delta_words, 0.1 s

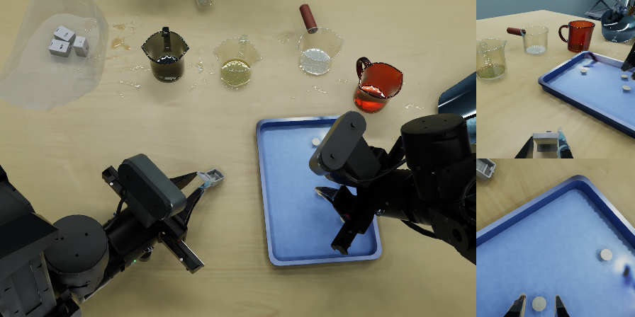R 143 674 256, -57 73 38, 56 1 83, 20. L -25 666 253, 71 16 68, 69 0 -72, 17. Camera 711, 4 92 40, 100 -4 0

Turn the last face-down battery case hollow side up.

R right 0 tipaway 0 open 1 L left 19 down 1 near 19 tipnear 2 tipleft 2 close 15
